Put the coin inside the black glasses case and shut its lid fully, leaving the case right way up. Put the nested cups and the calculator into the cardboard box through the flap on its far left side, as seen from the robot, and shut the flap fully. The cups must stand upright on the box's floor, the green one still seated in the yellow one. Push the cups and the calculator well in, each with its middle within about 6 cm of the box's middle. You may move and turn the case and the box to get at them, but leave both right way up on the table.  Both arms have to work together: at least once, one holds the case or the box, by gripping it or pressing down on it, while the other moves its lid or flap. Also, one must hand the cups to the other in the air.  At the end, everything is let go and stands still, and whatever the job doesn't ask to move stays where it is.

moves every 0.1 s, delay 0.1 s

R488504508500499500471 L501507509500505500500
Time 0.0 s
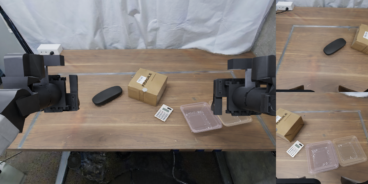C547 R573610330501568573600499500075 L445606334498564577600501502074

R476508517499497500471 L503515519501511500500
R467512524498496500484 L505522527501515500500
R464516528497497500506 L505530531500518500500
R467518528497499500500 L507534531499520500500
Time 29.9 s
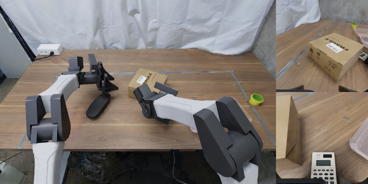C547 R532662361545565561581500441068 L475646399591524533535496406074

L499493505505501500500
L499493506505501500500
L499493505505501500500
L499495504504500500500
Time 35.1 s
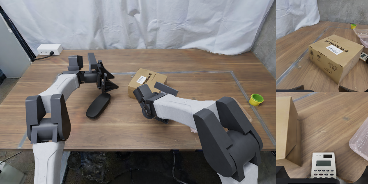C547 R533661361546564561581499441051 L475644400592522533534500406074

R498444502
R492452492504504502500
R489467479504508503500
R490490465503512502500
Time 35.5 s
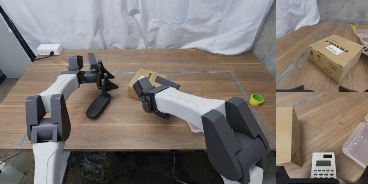C547 R533652359547565559579498439051 L475644400592522533534500406074

R489506459501513501500
R495507467502512500500
R499506473502512500500
R500503480504512500500
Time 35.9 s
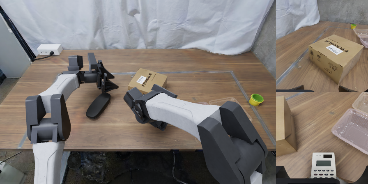C547 R528654347552566554574497433051 L475644400592522533534500406074

R499504482504511500500
R500506484503509499500
R499506488502507499500
R499508492502505499500
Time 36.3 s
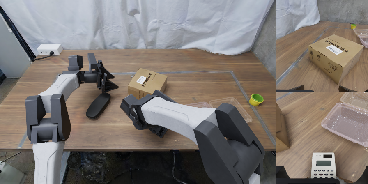C547 R528656341556566550567499426051 L475644400592522533534500406074

R500510496501504499500
R500512498501503498500
R499512498
R499512499
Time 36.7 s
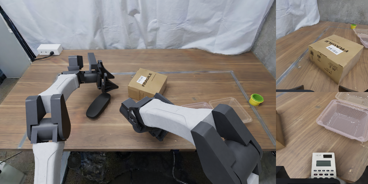C547 R528657339558566548564500423051 L475644400592522533534500406074

R498512501
R498511503
R497508504
R497506505
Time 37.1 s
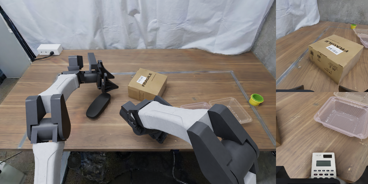C547 R529660338559566547563499423051 L475644400592522533534500406074

R496503505
R496503505
R496503505
R496503505
R496502505
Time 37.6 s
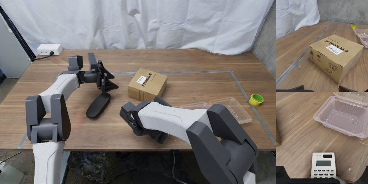C547 R529661338559565547563498423051 L475644400592522533534500406074

R497500504
R496499504
R497499503
R497499503
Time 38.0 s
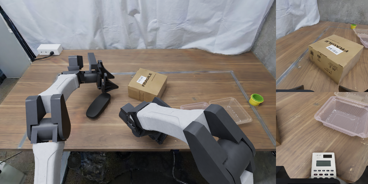C547 R528661338560564548564499423051 L475644400592522533534500406074

R498499502
hold
hold
hold
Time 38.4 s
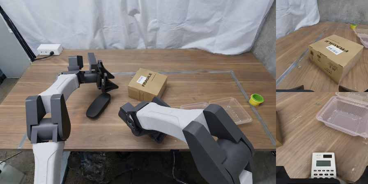C547 R528661339559564549564500423051 L475644400592522533534500406074

hold
R501499499499500500518
R501499499499500500518
R501499499499500500513
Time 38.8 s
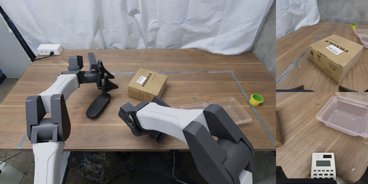C547 R528661339559564549564500423064 L475644400592522533534500406074

hold
R501500498
hold
hold
